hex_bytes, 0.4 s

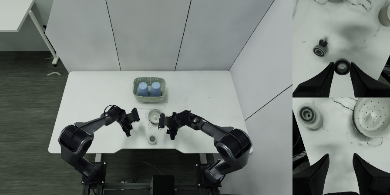R 120 941 311, -21 97 8, 17 -4 99, 45. L -113 957 332, 15 99 5, 28 0 -96, 31. Camera 1015, -1 88 48, 100 1 0

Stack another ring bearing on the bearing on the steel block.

670A558308587AA71F8B09C19BE7D07E2802847FFF
